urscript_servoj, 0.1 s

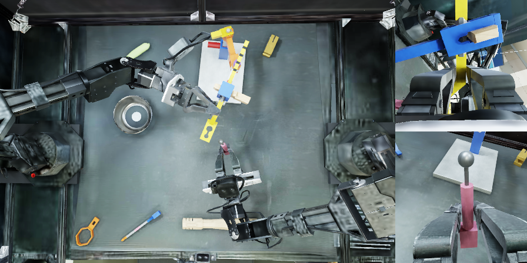R joints 27 29 13 -65 91 124, 12 -64 109, 95 14 -29, 21 -96 20, 11. L joints 32 9 24 -111 60 59, 96 -32 261, -40 -92 -1, -32 12 94, 11. Camera 1 -7 855, 8 2 -100, 0 -100 -2
servoj([0.4710, 0.5144, 0.2323, -1.1294, 1.5908, 2.1683]) # right
rq_move(209) # right
servoj([0.5588, 0.1609, 0.4238, -1.9444, 1.0519, 1.0318]) # left
rq_move(210) # left

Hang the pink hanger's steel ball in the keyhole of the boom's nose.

servoj([0.4131, 0.5680, 0.1734, -1.2453, 1.6655, 2.2465]) # right
rq_move(255) # right
rq_move(255) # left
